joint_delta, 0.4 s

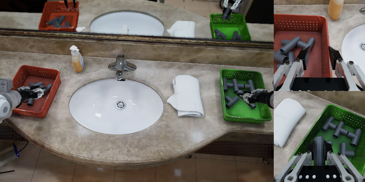R joints -9 32 -25 60 45 -27 -37, 673 -428 122, 60 33 -73, 48 -88 0, 23. L joints 0 -17 53 -78 -84 18 3, 637 471 114, 76 -14 -64, -12 -99 7, 43. Camera 63 -14 1001, 55 5 -83, 8 -100 0

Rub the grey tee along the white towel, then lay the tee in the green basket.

R479556487418487569509489 L533479522578541419536501
